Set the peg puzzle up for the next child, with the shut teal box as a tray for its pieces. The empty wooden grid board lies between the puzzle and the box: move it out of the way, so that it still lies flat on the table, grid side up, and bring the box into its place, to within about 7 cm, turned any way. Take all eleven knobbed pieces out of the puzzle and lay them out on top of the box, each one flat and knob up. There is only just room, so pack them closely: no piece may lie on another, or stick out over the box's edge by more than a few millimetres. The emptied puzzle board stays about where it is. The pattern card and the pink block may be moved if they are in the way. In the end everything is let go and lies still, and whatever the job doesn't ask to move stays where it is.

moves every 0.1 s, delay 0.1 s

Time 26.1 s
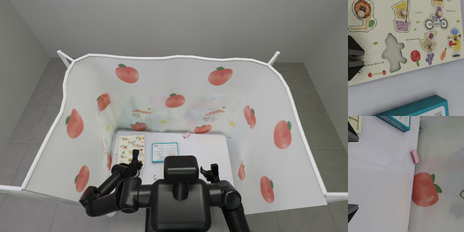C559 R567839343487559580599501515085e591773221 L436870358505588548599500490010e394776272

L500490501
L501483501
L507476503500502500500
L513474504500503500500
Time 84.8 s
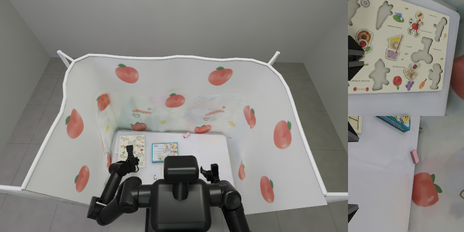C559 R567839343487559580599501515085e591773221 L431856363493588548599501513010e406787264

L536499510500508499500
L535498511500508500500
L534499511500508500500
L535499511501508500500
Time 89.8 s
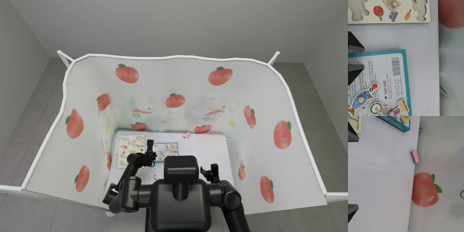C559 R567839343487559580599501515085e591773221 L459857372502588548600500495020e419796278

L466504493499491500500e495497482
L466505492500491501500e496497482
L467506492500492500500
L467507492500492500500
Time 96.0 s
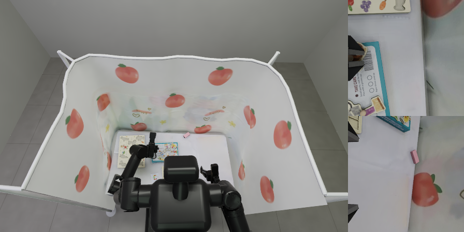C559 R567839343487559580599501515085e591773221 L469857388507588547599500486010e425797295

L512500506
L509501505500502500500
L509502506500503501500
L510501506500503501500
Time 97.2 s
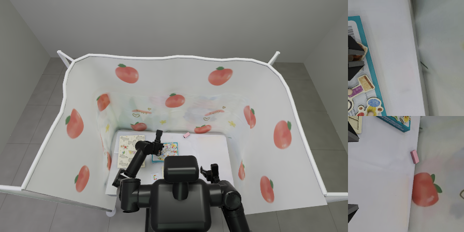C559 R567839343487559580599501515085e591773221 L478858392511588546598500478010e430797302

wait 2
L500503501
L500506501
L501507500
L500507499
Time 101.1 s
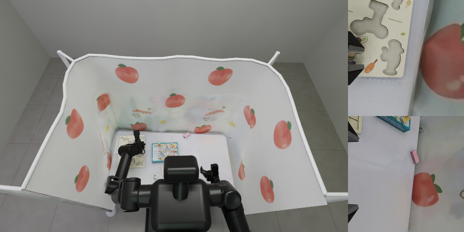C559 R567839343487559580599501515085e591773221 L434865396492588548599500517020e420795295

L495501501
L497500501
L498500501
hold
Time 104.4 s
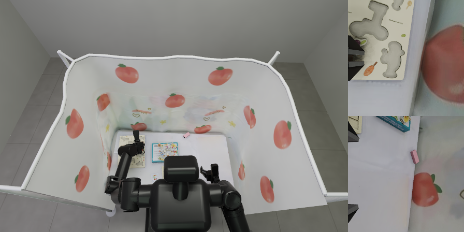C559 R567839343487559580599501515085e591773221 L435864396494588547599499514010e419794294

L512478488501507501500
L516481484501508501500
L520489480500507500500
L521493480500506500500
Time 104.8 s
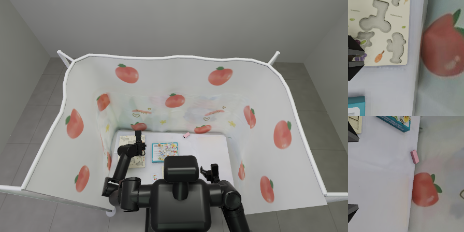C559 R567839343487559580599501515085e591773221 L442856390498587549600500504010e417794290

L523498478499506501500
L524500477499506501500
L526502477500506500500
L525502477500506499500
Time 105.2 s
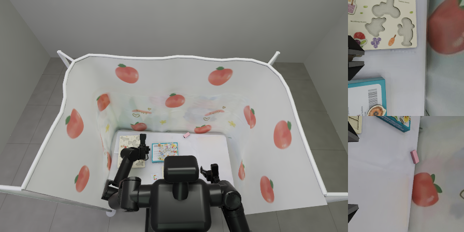C559 R567839343487559580599501515085e591773221 L451856382502587549600501496010e417795285

L525502477499506500500
L524502477500506500500
L516501486500504500500
L513502487499503500500e505503492
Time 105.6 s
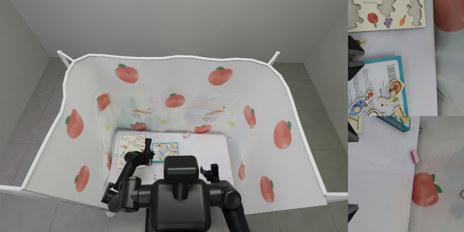C559 R567839343487559580599501515085e591773221 L460856374505587548599500488010e418796280

L514501487500504500500
L516502486500504500500
L509502492
L507501494500502500500
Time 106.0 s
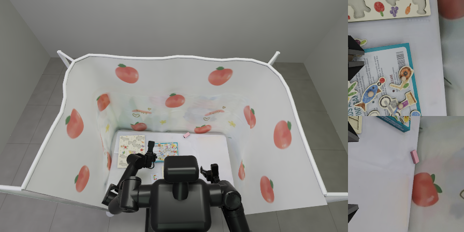C559 R567839343487559580599501515085e591773221 L465857369507588548599500484010e419797278

L507501494500502500500
L507502493500503500500
L506502495
L505501495
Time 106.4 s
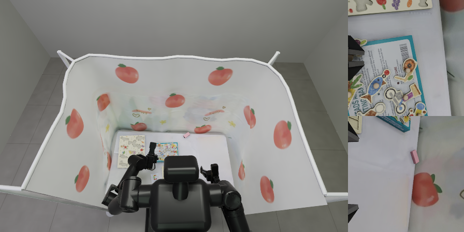C559 R567839343487559580599501515085e591773221 L468857367509587548598500481010e419797277

L505501495500502500500
L505501495
L504501496
L502501498
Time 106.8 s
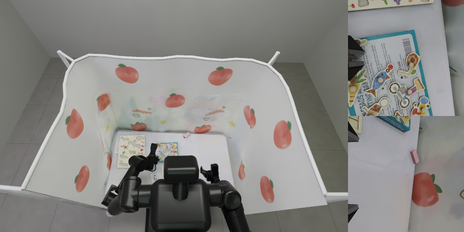C559 R567839343487559580599501515085e591773221 L470858365510588547598500479010e419796276

L501500499
hold
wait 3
L500503500
L500506500
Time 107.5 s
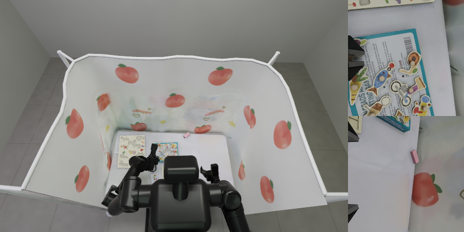C559 R567839343487559580599501515085e591773221 L470858365510587548598500479010e419797276

L501508499
L500508499
L500507499500499500500
L500506499
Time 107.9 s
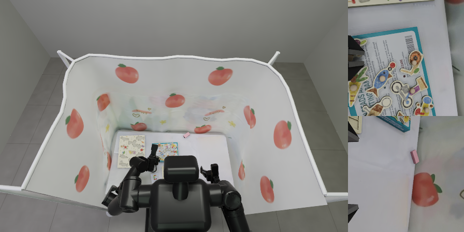C559 R567839343487559580599501515085e591773221 L470861365510587548598500480010e419797275

L501505498
L501502499
hold
hold
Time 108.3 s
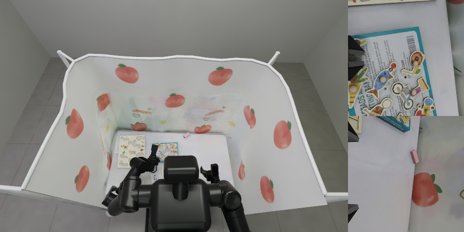C559 R567839343487559580599501515085e591773221 L470862365509587548598500480010e419797275

L499501500500500500511
L499501500500500500511
L499496500500498500508
L499490500
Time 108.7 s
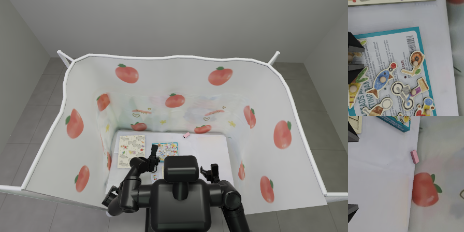C559 R567839343487559580599501515085e591773221 L470861365509587548598501481019e420797275

L494488502500496500500
L487489505500495500500
L478493508500494500500
L471495511500492500500
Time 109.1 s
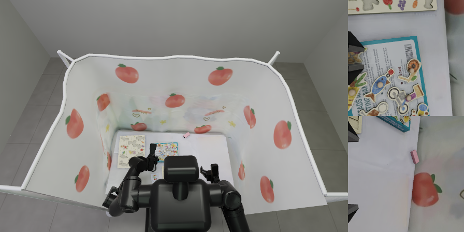C559 R567839343487559580599501515085e591773221 L466857366506587548599500487020e420797274

L467498511500492500500
L467500511500493500500
L466502511500492500500
L466503511500491500500
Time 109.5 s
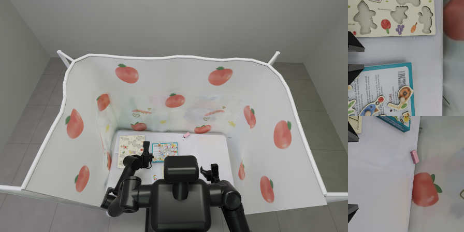C559 R567839343487559580599501515085e591773221 L453857371501587548600500498020e418796274

L467504510500492501500
L468505510500493501500
L468506512500494500500
L467506513500494500500
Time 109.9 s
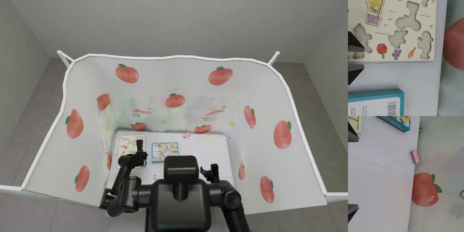C559 R567839343487559580599501515085e591773221 L441860374496588548600500508020e416795275

L467506512501493501500e500500505
L468506512501492501500e501501505
L482503507500495499500
L484502508500496499500
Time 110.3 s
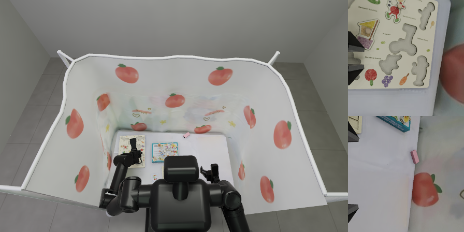C559 R567839343487559580599501515085e591773221 L429862378492588547599500517020e415795277

L481503508501496500500
L479503508501495501500
L487502505
L490501506500498500500
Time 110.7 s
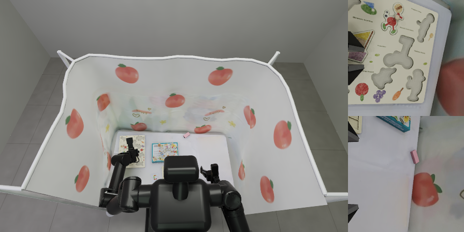C559 R567839343487559580599501515085e591773221 L423864380489588547598500522020e415794278

L490501506500498500500
L489500505501498500500
L491500504501498500500
L491501503
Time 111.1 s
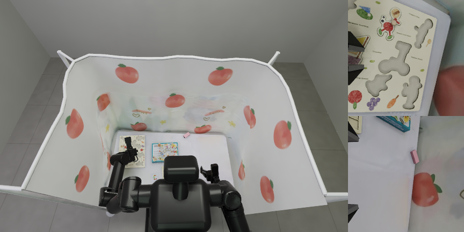C559 R567839343487559580599501515085e591773221 L420865381488588547597500524020e414794279

L492500504500498500500
L491499505
L492500504501498500500
L495500503
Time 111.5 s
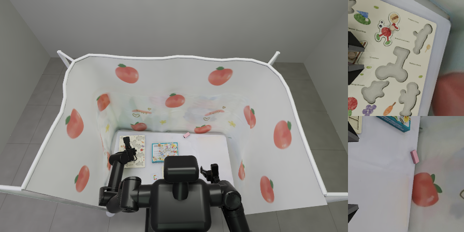C559 R567839343487559580599501515085e591773221 L417866382487588546596500526020e414794280

L497499502
hold
L499499501
hold
L499499501
hold
L500503501
L500506500
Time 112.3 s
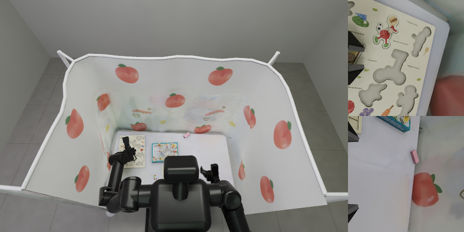C559 R567839343487559580599501515085e591773221 L416866383487587547596500527020e414794280

L502507499
L502507499
L502508499
L502508499
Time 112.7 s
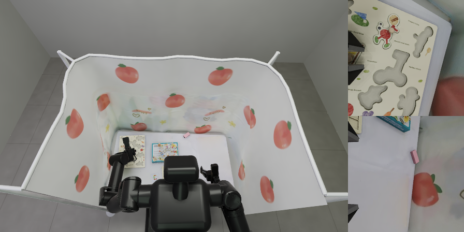C559 R567839343487559580599501515085e591773221 L416869383487587547596500527020e414794280

L502505499
L502502500
hold
hold
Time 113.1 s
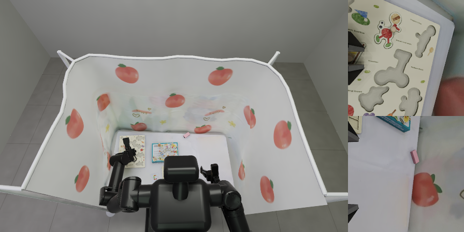C559 R567839343487559580599501515085e591773221 L416870382487587547596500527020e415794280

hold
L501501500499500500488
L501501500499500500488
L501500499500500500492
hold
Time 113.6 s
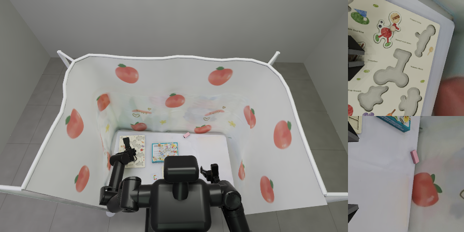C559 R567839343487559580599501515085e591773221 L417870383487588546596500527010e415794281

L500499500
L499497501
L500489501500502500500
L500482501500503500500
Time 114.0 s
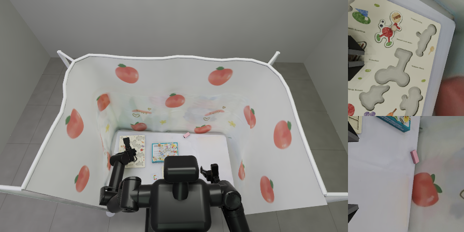C559 R567839343487559580599501515085e591773221 L418868382488588546597500526010e414794280

L505477501501504501500
L511475499501506501500
L519477498500507500500
L523481498500508500500
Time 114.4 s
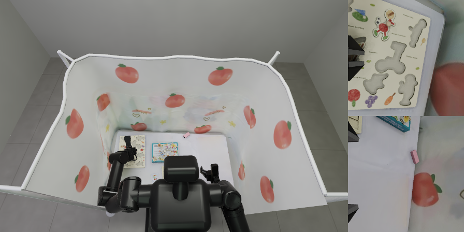C559 R567839343487559580599501515085e591773221 L422859382491588547598500518010e413793280

L529487499501507500500
L531492498501507500500
L535497497500507500500
L534499498500507500500
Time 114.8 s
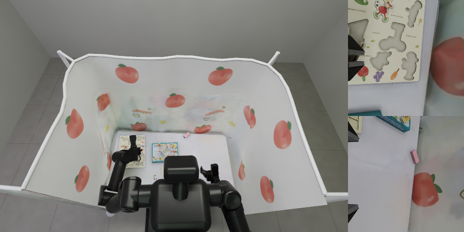C559 R567839343487559580599501515085e591773221 L434856381495588548600500509010e414794280

L536499498500507500500
L534499498500506500500
L535499498500506499500
L534500498501506500500
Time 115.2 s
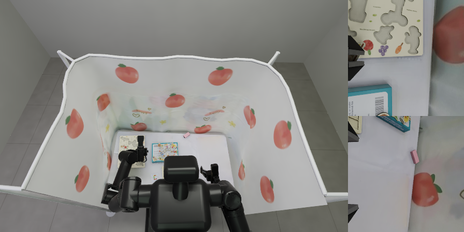C559 R567839343487559580599501515085e591773221 L448856380500588548600500500010e418796282

L521500499501504500500
L519500499500504500500
L519500500500504500500e510504503
L522500499500504500500
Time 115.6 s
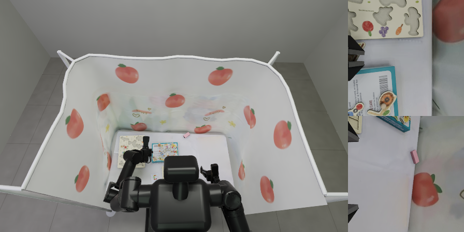C559 R567839343487559580599501515085e591773221 L457857379503588548600500494010e421797283

L513499499
L510500500501502500500
L510501500501503500500
L511501500500503499500
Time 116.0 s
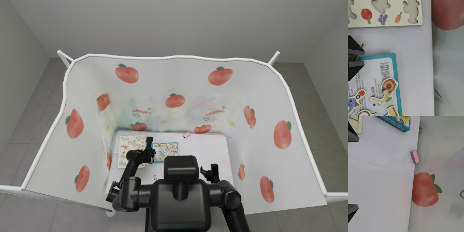C559 R567839343487559580599501515085e591773221 L462857378505588548599500490010e423798284

L508500501
L507500500500502500500
L507501499
L506501500500502501500
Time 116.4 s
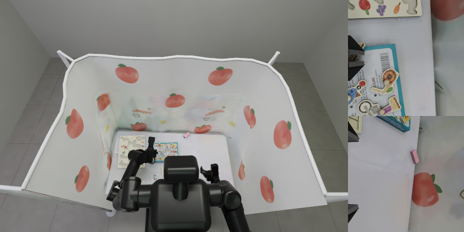C559 R567839343487559580599501515085e591773221 L465857378507587548599499487010e424799284

L506501500
L504500500
hold
hold
